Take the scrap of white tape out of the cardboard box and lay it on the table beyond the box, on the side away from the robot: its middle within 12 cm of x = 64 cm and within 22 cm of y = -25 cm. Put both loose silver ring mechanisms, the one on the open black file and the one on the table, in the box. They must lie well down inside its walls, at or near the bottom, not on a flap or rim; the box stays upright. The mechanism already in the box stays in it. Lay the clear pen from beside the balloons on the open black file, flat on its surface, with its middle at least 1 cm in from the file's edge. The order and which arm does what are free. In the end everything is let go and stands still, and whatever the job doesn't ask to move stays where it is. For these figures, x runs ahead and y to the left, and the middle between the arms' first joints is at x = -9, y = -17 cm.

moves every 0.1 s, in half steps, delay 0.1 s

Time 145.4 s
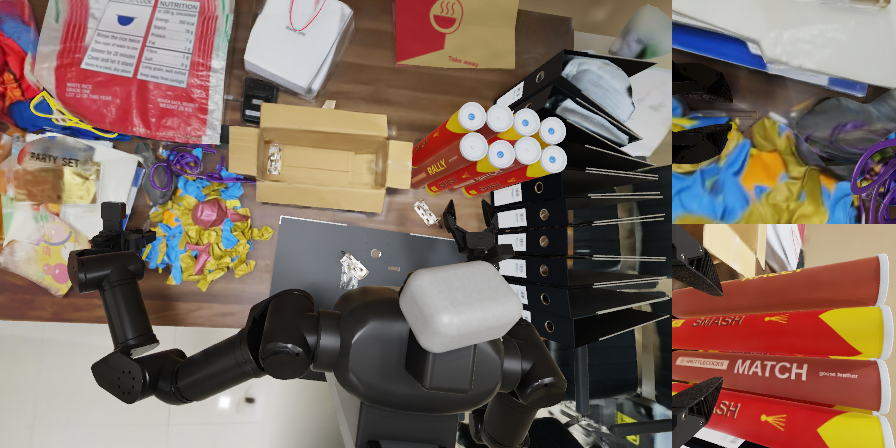C582 R623741292500528596600500500093e619711143 L386793268502595530600500492024e432693192

L499500502500500500494
L499500502500500500494
L500500500500500500488
L500500500500500500489
L500500500500500500490
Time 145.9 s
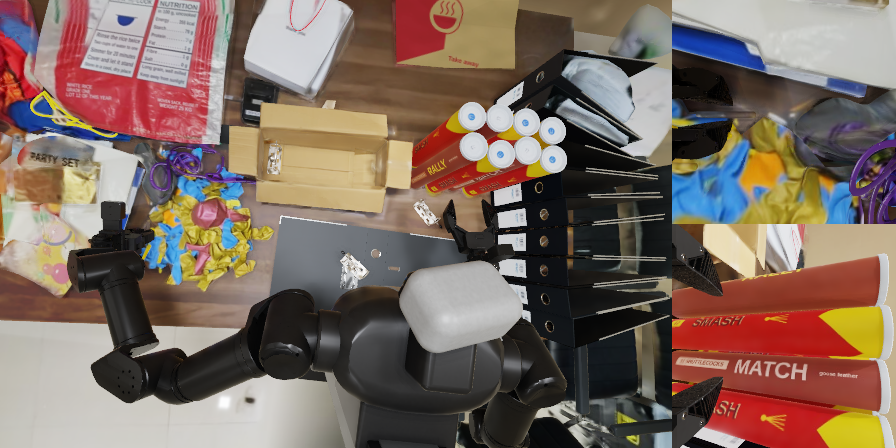C582 R623741292500528596600500500093e619711143 L386793269502595530600500492015e432693193

L502500499500500500493
L502500499500500500494
L500500500500500500495
L499500498500498500495
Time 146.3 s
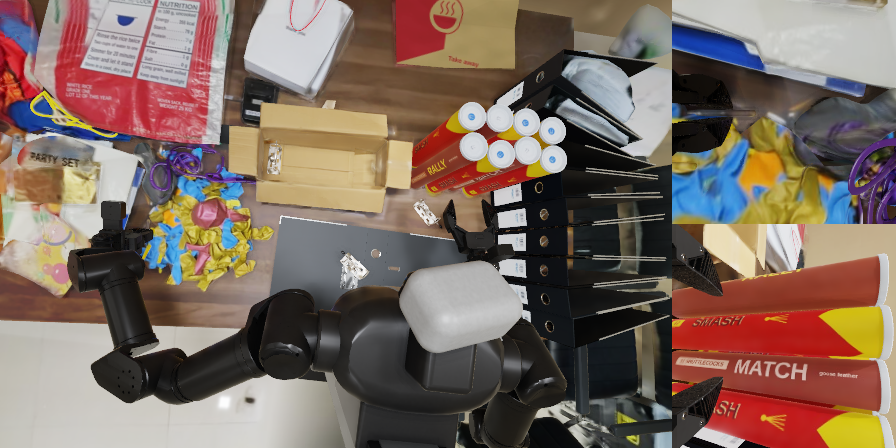C582 R623741292500528596600500500093e619711143 L386793269502595531600500491008e432693193

L499500498500498500495
L501496498500500500504
L502490499
L501472498
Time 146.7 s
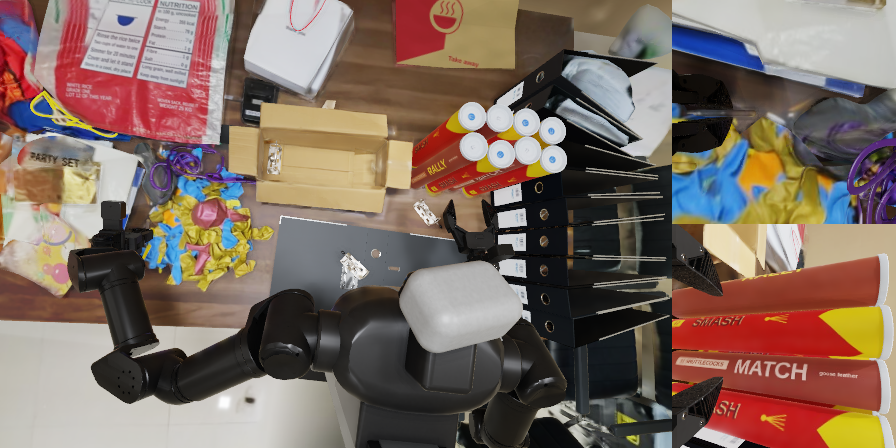C582 R623741292500528596600500500093e619711143 L386792269502595531600501491008e432693192

L505458496
L508444498
L509438495
L505452496
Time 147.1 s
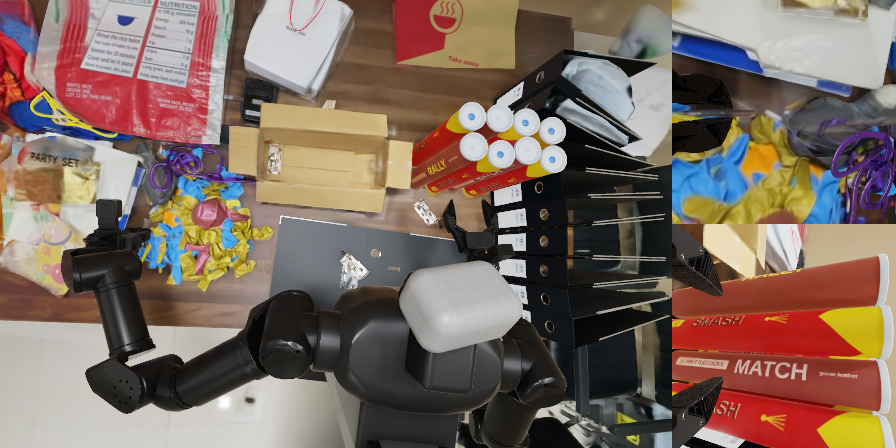C582 R623741292500528596600500500093e619711143 L387785269502595530600501492008e432690190

L503468497
L503486497
L501494498
L503500495
